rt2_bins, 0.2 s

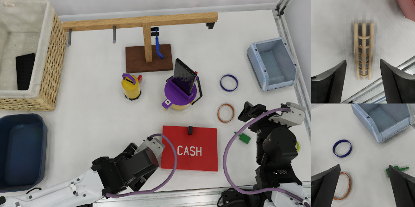R 272 -348 103, 92 -32 -24, -36 -92 -15, 80. L 116 74 29, 24 -22 -95, -72 -70 -2, 56. Camera 68 -4 811, 33 -1 -94, -7 -100 -1

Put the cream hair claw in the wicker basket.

0 128 128 128 128 128 128 0 128 127 126 128 128 128 82
